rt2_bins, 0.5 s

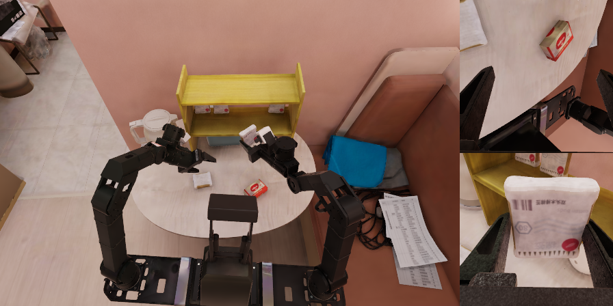R 422 -79 232, 77 61 -19, 63 -78 5, 62. L 345 80 157, 22 -66 -72, 4 -73 68, 94. Camera -182 -47 1010, 57 4 -82, 4 -100 -2

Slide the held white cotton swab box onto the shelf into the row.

0 147 112 126 139 116 56 201 132 142 91 197 136 147 13
